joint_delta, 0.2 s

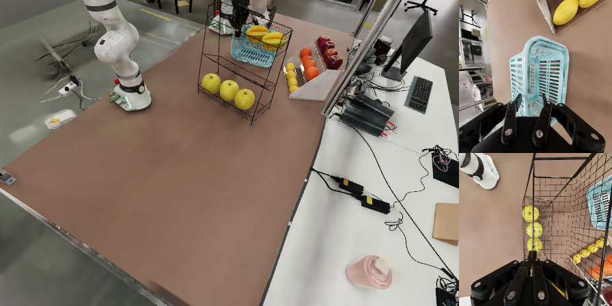R joints 16 -6 14 -104 1 99 -140, 455 -244 419, 2 -1 -100, 16 99 0, 5. L joints -11 21 -42 -106 29 86 -71, 377 245 233, -10 60 -80, 11 -79 -61, 52. Camera 862 -1146 877, -22 53 -82, 88 47 7

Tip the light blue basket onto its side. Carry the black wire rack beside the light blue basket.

R503504494496509514376495 L590332484338396692606499
